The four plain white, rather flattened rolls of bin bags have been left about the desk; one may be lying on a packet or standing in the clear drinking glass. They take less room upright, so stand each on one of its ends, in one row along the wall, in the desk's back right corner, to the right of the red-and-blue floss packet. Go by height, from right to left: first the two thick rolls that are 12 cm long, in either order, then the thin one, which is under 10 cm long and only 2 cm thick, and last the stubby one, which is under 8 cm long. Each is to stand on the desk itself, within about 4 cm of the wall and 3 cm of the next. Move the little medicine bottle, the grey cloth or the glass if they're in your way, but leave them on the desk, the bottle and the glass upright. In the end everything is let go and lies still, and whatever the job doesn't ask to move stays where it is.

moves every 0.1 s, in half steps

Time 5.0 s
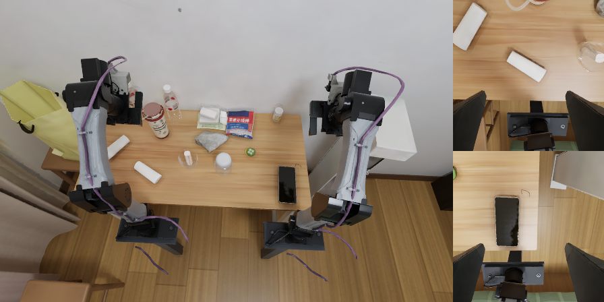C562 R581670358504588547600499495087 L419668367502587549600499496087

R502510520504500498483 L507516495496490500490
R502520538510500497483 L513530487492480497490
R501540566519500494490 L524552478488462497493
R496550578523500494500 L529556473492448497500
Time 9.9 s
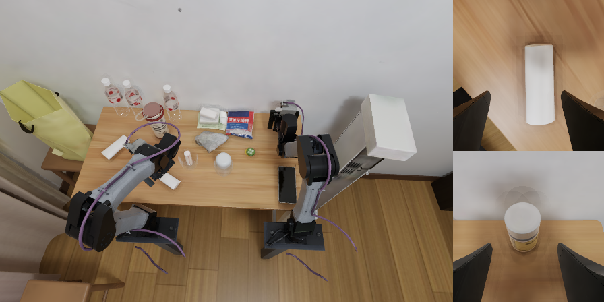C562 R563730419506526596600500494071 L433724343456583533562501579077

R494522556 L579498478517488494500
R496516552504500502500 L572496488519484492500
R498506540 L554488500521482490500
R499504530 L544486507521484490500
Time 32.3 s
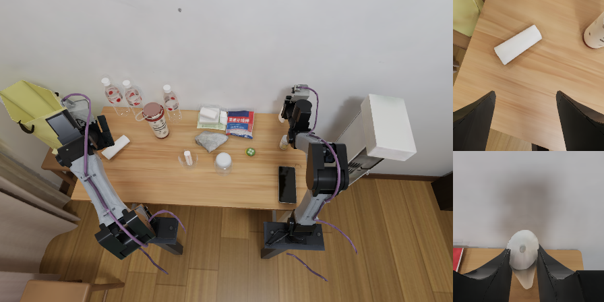C562 R568709422501522598600505498023 L391682359479564574596499529066

R525502509501508492490 L496494500
R525502509501508492490 L496494500
R523502509501506492490 L496494500
R515500508501504494490 L496494500
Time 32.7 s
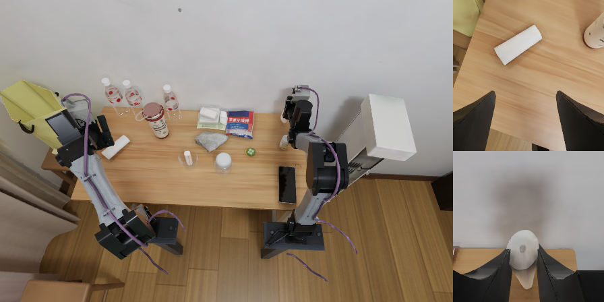C562 R571710422504522597600502496023 L391682359479564574596499529066

R507494507 L496494500
R503490508 L496494498
R503490508 L498494498
R501488508 L498496500
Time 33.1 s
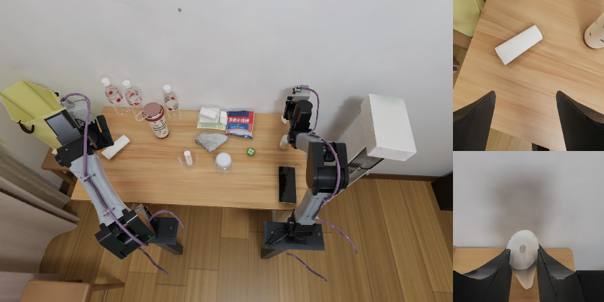C562 R571711422504522597600501495023 L391682359478564574596499529066

R501488508 L500496500
R501488508 L500496500
R501488508 L500496500
R501488508 L498496500
R501488508 L500496500
R501490506
R502494504
hold
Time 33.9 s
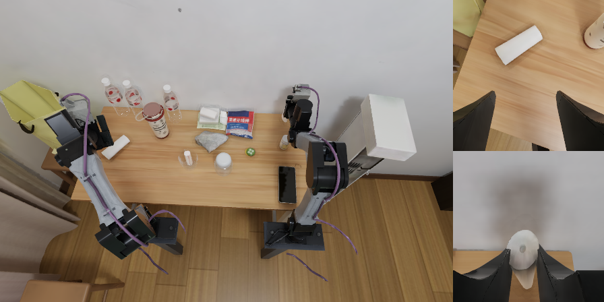C562 R571710423504522598600501495023 L391682359478564574596499529066

hold
hold
R500496502
R500496502
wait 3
R501504506
R500510514
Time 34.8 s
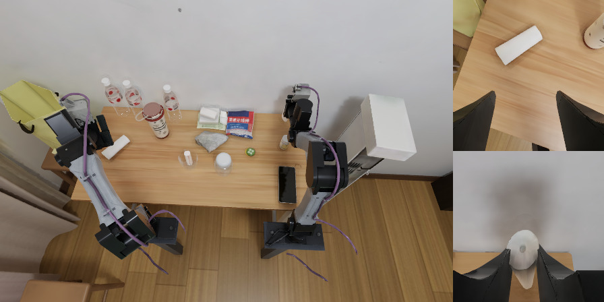C562 R571709423505521598600501495023 L391682359478564574596499529066

R502526518
R502540518
R501546512
R501544506
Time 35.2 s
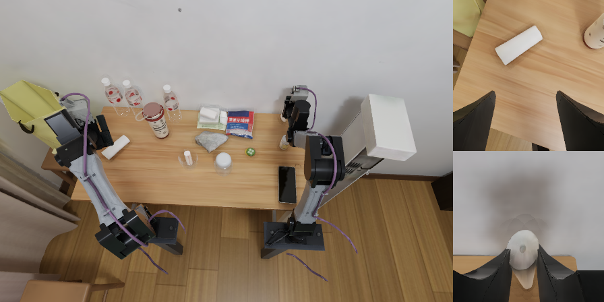C562 R572715427505521598600501495023 L391682359478564574596499529066

R502530502
R500524498
R500518496
R501514494
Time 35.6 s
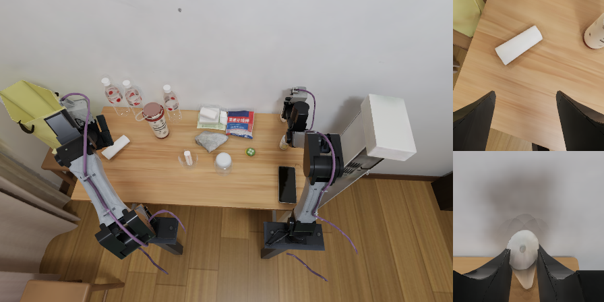C562 R572717428505520598600501495023 L391682359478564574596499529066

R501514494
R499512494
R501512494
R501512494
R499512494
R499512494
R499512494
R499512494
R501512492
R499512494
R501512494
R501512494
R501512494
R499510494
R499510494
R499510494
R499510494
R501510494
R501510494
R499510494
R501510494
R501510494
R499510494
R500506496498500500516
R500502498500500500516
R500502498500500500514
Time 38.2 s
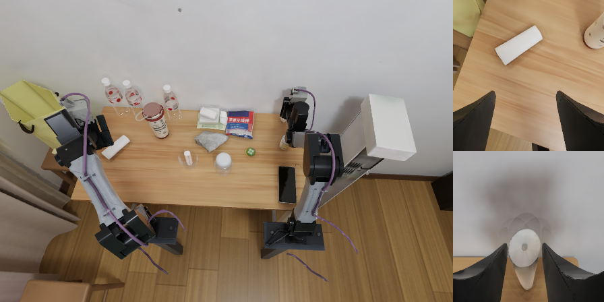C562 R572717428505520598600501495037 L391682359478564574596499529066

R500504498
R499496490
R500484484
R498462466
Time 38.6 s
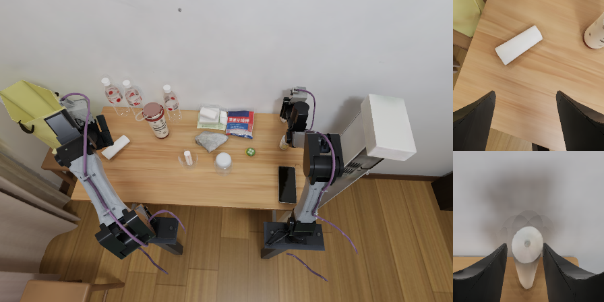C562 R572718427505521598600501495038 L391682359478564574596499529066

R498436447
R490404421
R484392402506500501500
R437420411495498510500
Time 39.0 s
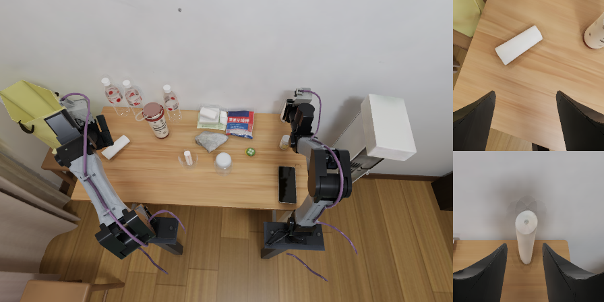C562 R571706415505523597600501494038 L391682359478564574596499529066

R395448432488498517500
R356476452482496520500
R351482464482500522500
R361460469488506521500
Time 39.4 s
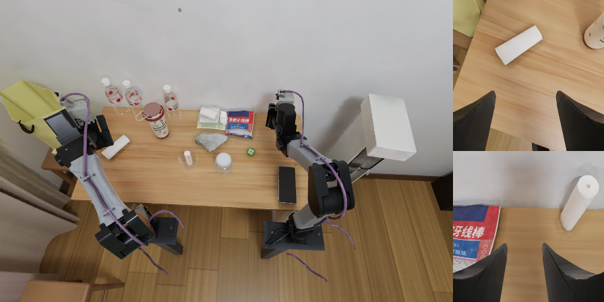C562 R548708405498540592600506499038 L391682359478564574596499529066

R363440467494510519500
R370440454494512517500
R375438444494514515500
R382438435499514512500
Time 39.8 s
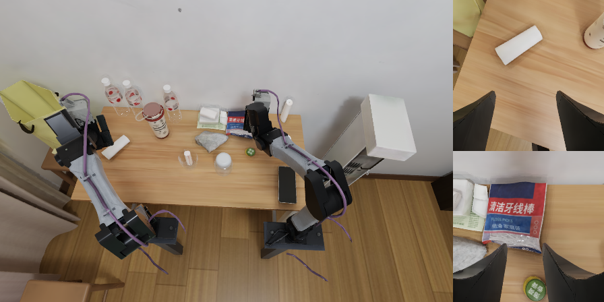C562 R525705395497550587600509499038 L391682359478564574596499529066

R385436429501514510500
R388448424503512506500
R387456425505512507500
R385478425506512503500
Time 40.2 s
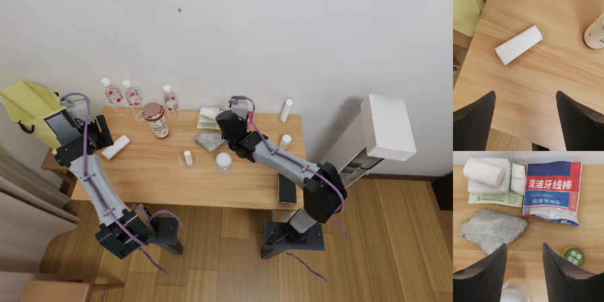C562 R505700381496552585600507500038 L391682359478564574596499529066

R385494425506510499500
R388504424512510499500
R390508424516508500500
R396510418518506500500
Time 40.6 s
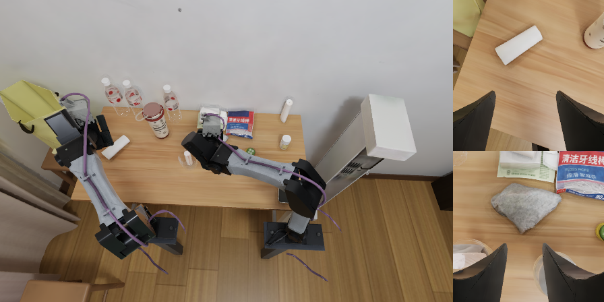C562 R484704367497551586600502502038 L391682359478564574596499529066

R398512417520504500500
R407510415522502500500
R410510418524502503500
R429514446524502505500
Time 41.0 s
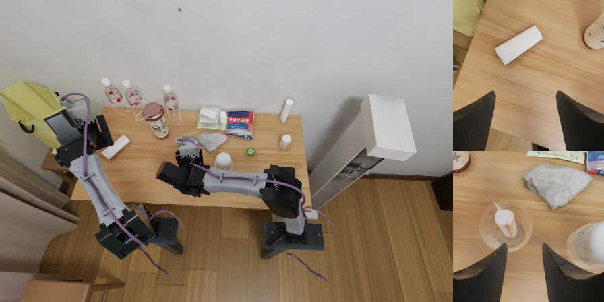C562 R468710353495544590600498506038 L391682359478564574596499529066

R444518474521502506500
R473514509516504504500
R491512525510504501500
R502504520506502497500
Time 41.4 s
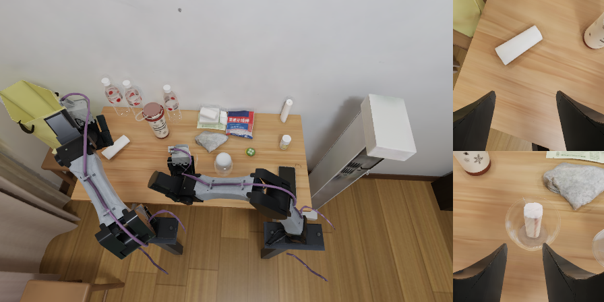C562 R460713352492538592600504507038 L391682359478564574596499529066

R513504513503502492500
R515508506503502490500
R512508501503502492500
R512510499503502494500
